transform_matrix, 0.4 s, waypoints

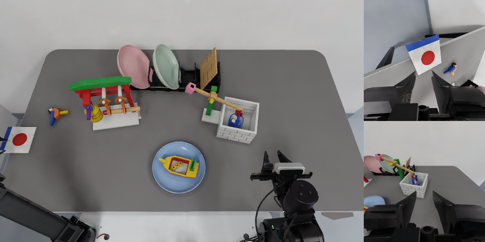R 229 -298 189, 94 3 -34, 2 -100 -1, 39. L 300 637 70, 39 -19 -90, 87 -24 43, 35. Camera -3 -9 880, 45 -1 -89, 0 -100 1
right matrix: 0.338 0.025 0.941 0.229 0.001 -1.000 0.026 -0.298 0.941 -0.008 -0.338 0.189; gripper: 0.039
left matrix: 0.293 0.873 0.390 0.300 0.953 -0.237 -0.187 0.637 -0.071 0.426 -0.902 0.070; gripper: 0.035

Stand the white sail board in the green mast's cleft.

right matrix: 0.338 0.024 0.941 0.229 0.001 -1.000 0.025 -0.298 0.941 -0.007 -0.338 0.189; gripper: 0.040
left matrix: 0.409 0.557 0.722 0.273 0.913 -0.242 -0.330 0.669 -0.010 0.794 -0.607 0.068; gripper: 0.034
